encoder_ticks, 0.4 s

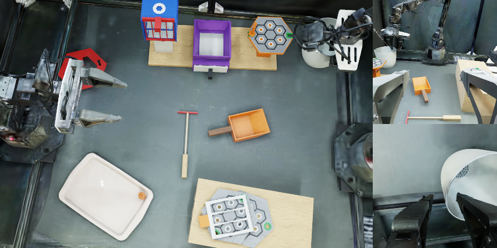R joints -57 -14 36 -4 60 -56, 251 -332 119, 13 0 -99, 99 1 13, 30. L joints 2 -56 72 1 -15 -4, 9 177 272, 2 -100 -3, -100 -2 6, 65. Camera -225 24 916, 29 2 -96, 10 -99 1
1396,1893,2459,2000,2732,1415,30,2069,1410,2864,2056,1882,2004,65

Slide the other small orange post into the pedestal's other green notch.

1394,1909,2476,1998,2699,1415,30,2069,1410,2864,2056,1882,2004,65
